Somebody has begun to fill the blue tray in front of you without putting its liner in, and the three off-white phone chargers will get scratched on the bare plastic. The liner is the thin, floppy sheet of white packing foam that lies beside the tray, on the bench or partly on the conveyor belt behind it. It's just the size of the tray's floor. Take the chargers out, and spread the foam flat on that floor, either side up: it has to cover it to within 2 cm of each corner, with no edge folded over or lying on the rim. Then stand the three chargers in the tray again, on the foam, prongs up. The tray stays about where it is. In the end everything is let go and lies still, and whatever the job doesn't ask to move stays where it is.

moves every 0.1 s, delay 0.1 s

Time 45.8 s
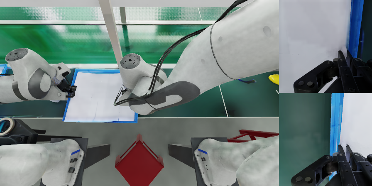C569 R491671307501600496400501502009e565524270 L397669313501600497400501502009e401511249

R495496510504502500492 L499499517504502501492
R496494511504501500492 L499497517504502501492
R496494510504501500492 L499496516504502501492
R497494510504501500492 L499496516504502501492
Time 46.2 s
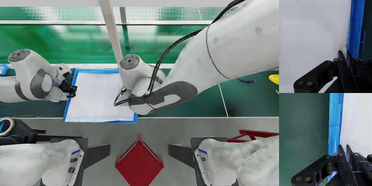C569 R490671307500600495400500503009e565525271 L397671314501600496400501502009e401512252

R497494510504501500492 L499496515504502501492
R498495508504501500492 L499497513503502501492
R499496505 L500498509
R500497502 L500499504
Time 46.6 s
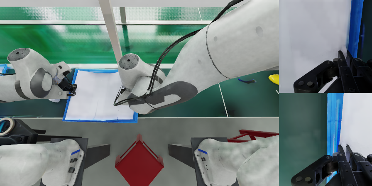C569 R489671309500600498400500503009e564525270 L396670317500600499400500503009e401512252

R501497501
R501498500
R501498500
R501498500
